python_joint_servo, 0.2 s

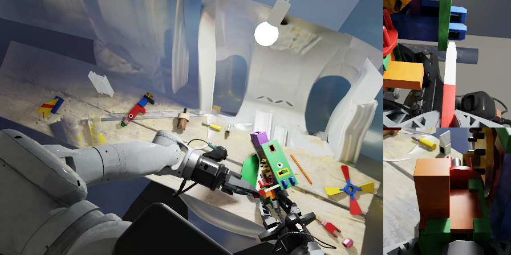R joints -102 -47 50 -89 18 -10 16, 285 -84 78, 47 72 -51, 84 -55 0, 36. L joints 91 -61 -47 -69 -83 39 -47, 260 -34 154, 21 -98 -1, 9 1 100, 8. Camera 78 26 972, 27 19 -94, 59 -81 0
right.servo_j([-1.779, -0.816, 0.880, -1.560, 0.313, -0.175, 0.284])
right.gripper.move(0.036)
left.servo_j([1.584, -1.072, -0.825, -1.201, -1.457, 0.673, -0.829])
left.gripper.move(0.008)

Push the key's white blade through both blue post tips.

right.gripper.move(0.000)
left.servo_j([1.569, -1.086, -0.825, -1.187, -1.458, 0.679, -0.821])
left.gripper.move(0.000)
